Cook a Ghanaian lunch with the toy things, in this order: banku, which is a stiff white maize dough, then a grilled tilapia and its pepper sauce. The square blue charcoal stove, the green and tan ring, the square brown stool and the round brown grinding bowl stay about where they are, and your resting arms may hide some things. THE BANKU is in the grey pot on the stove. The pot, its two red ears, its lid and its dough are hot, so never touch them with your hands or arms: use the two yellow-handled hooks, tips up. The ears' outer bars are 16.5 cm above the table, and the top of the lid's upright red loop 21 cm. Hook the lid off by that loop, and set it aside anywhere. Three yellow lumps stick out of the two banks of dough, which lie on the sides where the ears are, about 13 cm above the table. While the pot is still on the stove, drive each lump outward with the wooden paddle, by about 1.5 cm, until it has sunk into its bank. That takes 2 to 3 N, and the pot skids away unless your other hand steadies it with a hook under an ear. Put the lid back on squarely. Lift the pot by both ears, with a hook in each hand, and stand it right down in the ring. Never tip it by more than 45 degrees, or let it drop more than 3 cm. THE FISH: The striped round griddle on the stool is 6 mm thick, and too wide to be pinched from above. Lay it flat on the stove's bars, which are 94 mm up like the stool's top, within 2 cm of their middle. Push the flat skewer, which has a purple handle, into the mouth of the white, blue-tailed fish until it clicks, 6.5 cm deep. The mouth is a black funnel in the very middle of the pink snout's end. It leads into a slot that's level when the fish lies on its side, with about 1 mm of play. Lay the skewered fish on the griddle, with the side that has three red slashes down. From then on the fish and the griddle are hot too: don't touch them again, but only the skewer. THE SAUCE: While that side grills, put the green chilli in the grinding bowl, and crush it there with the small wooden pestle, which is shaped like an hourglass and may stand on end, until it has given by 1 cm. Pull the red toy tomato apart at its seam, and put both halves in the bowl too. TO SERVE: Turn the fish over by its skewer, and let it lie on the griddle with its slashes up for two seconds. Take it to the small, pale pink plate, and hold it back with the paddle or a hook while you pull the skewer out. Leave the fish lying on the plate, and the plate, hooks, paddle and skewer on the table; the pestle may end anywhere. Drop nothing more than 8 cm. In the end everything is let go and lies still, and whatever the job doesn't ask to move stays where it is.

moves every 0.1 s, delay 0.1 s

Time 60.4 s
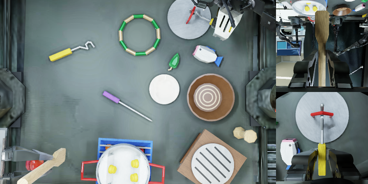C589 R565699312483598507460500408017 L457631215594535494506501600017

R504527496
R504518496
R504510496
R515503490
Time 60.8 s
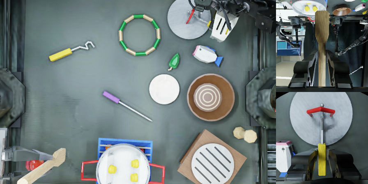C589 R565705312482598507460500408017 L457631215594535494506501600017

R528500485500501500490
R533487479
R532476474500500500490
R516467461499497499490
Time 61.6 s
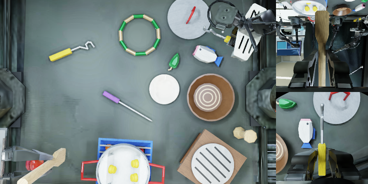C589 R573687291481598507465500406017 L457631215594535494506501600017

R492467447500494500490
R492475451500494499490
R492480457500494500490
R493484462500495500490
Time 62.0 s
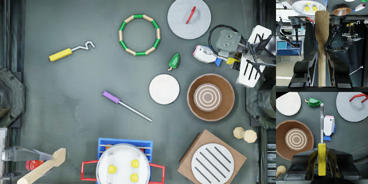C589 R571678276481598506469500405017 L457630215594535494506500600017

R493489463500496500490
R492491461500495499490
R492493460500495499490
R492496460500495499490
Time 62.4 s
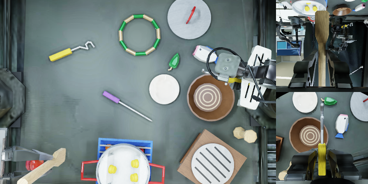C589 R569673260481598504474499403017 L457630215594535494506500600017

R492499459500495499490
R491500459501494499490
R494501473501495498490
R494502473501496499490
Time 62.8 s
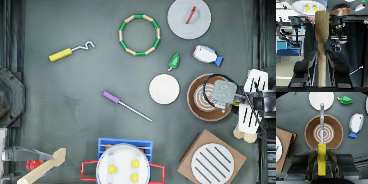C589 R567673246481598503480499402017 L457630215594535494506500600017

R492502470501497500490
R490502460501495501490
R492502471501496501490
R493503471501496500490
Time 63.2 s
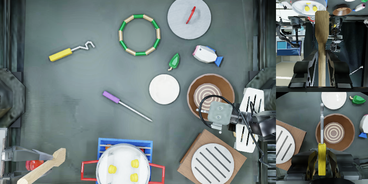C589 R565673235481598503483499401017 L457630215594535494506500600017

R492504468501497500490
R491504459501495500490
R493503471501496500490
R493503471500496500490
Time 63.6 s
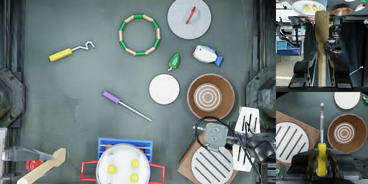C589 R563675226482598502486500401017 L457630215594535494506500600017

R492504468500496501490
R492506459500495501490
R495504470501496501490
R494504471501496501490
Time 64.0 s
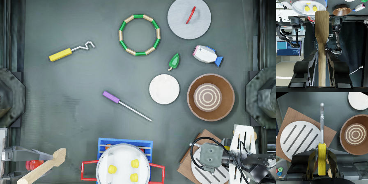C589 R561676213482598501490500400017 L457630215594535494506500600017

R492506467501497501490
R491507460500496501490
R494504471500496501490
R488504475500496501490
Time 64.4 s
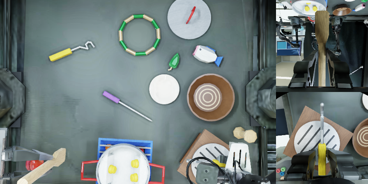C589 R559679202482598501494500400017 L457630215594535494506500600017

R480505474
R472503482
R471501492
R473499501
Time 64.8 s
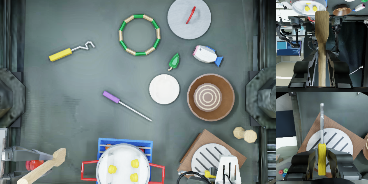C589 R552680196482598501496500400017 L457630215594535494506500600017

R480499503
R484499502
R486498501501500501490
R486499501
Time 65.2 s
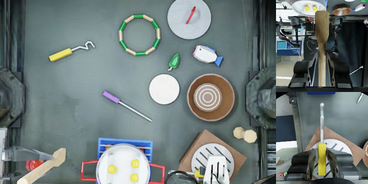C589 R546680197482598501495500400017 L457630215594535494506500600017

R487498502
R488498502
R489498502
R490498502
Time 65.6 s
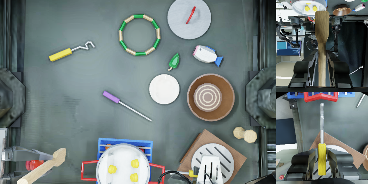C589 R542680197482598501494500400017 L457630215594535494506500600017

R492498501
R495498501
R497498500
R499498500
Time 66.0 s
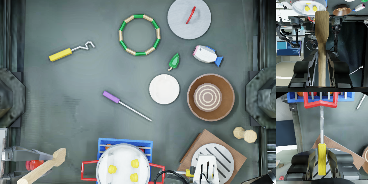C589 R540680197482598501494500400017 L457630215594535494506500600017

R501499500
hold
hold
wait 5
R499494501 L513498493
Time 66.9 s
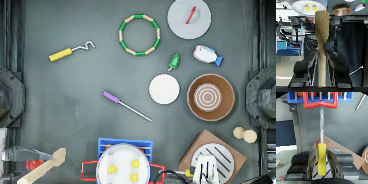C589 R540680197481598502495501400017 L457631215594535494506501600017

R498488501 L526497486
R497483500 L536495481
R496484499 L529494483
R496486499 L529494482
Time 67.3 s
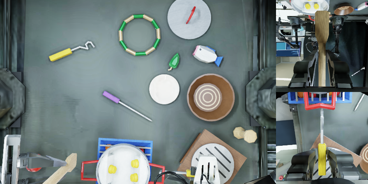C589 R540677198482598502495502400017 L466631211593536495505500600017

R496486498 L532494480
R496485499 L536494478
R496488499 L526494484
R496486500 L525500484
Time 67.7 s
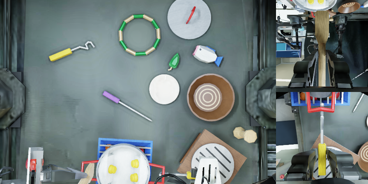C589 R540674197482598502495502400017 L476631205593536495506499600017

R496485500498499501490 L528506482
R496485499 L528507483
R496489500 L520515490
R496493500 L513519494
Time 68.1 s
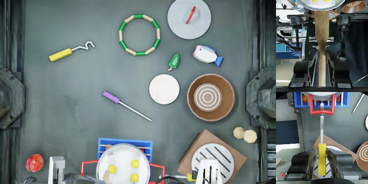C589 R540671197482598501496501400017 L486636199593536495506500600017

R497495500 L508521498500500500490
R497496500 L505521500
R497497500 L505518501
R498499500 L506514501
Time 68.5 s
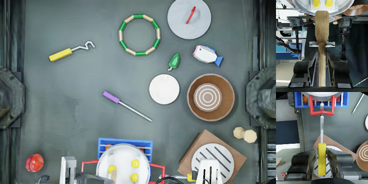C589 R540671197482598501496501400017 L488643199593536494506501600017

L506511502
R498500500500500500490 L505508502
R499501500 L504507501
R499502499 L504506501
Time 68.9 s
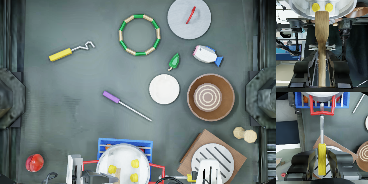C589 R539671197481598501496500400017 L490646199593536494506500600017

R499502500 L503504502
L501502502
R499501500
L498497499
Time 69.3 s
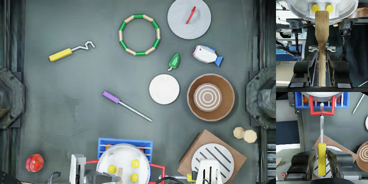C589 R539671197481598501496500400017 L492648199593536494506500600017

L497496498
L497496497
R499502500 L498495498
R499502500 L498495497
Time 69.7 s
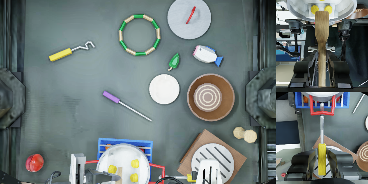C589 R539671197481598501496500400017 L491648199593536495505500600017

R499502500 L498495497
L498495497
L498495497
L498495496
L498495496
L498495497
L499495498
L498495498
L499495499
L499496497
L499495498
L499495498
L501506500
L503516501501501499490
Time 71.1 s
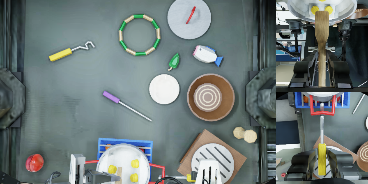C589 R539671197482598501496500400017 L491648199593536495505501600017

L504524501
L504525502
L503516503
L501508504
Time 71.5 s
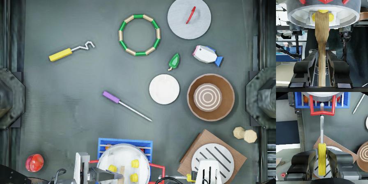C589 R539671197482598501496500400017 L492655198593535494506500600017

L493499502500499499490
L485496501499500499490
L482494500
L481493499
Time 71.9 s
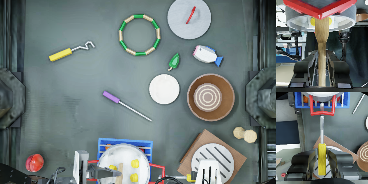C589 R539671197482598501496500400017 L491656199593535495506499600017

L483495501
L482496501
R502500498 L482497500
R502500498 L482497499
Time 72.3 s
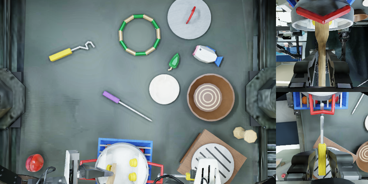C589 R539671197482598501495501400017 L486655199594535495506499600017

R502500498 L482497499
R502499497 L481498500
R502500498 L486498499
R502500498 L491499498
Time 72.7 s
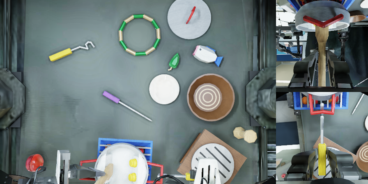C589 R539671197481598501495500400017 L481655200594534495506499600017

R502499498 L509498497
R502500498 L524498496
R502500498 L533498498
R502500498 L535497502
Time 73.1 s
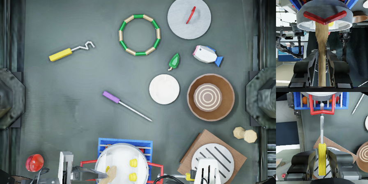C589 R539671197481598501495500400017 L486656198593535493507499600017

R502500498 L528496509
R502500499 L521495517
R502500498 L518495514
R502500499 L518495507
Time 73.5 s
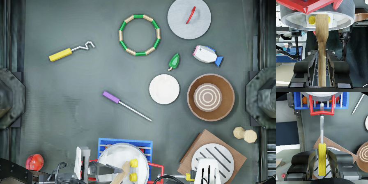C589 R539671197481598501496500400017 L494656203593535494507499600017

R501500498 L517495501
L517494500
L517493501
R499500502 L517494502
